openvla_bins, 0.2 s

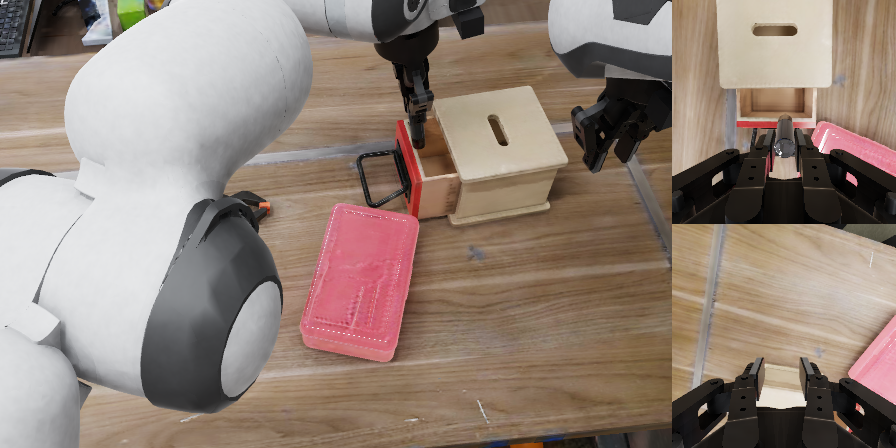R 304 -80 828, 0 58 81, -93 30 -21, 32. L 99 -149 945, 17 56 81, 19 79 -58, 17. Camera 883, 0 -58 -82

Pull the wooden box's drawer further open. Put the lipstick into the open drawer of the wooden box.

128 128 128 128 128 128 96 132 126 130 128 128 128 0
